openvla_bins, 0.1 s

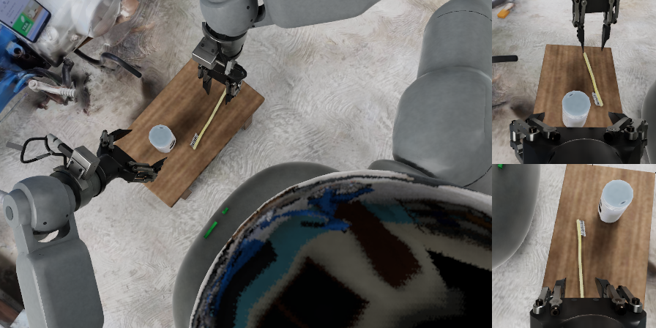R -62 -150 1037, -12 39 91, -87 -49 9, 44. L -208 -41 992, 40 -37 84, 78 61 -11, 96. Camera 1242, 0 -17 -99

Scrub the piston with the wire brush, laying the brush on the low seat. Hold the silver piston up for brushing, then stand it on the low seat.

129 123 118 128 128 128 120 123 132 119 128 127 128 255
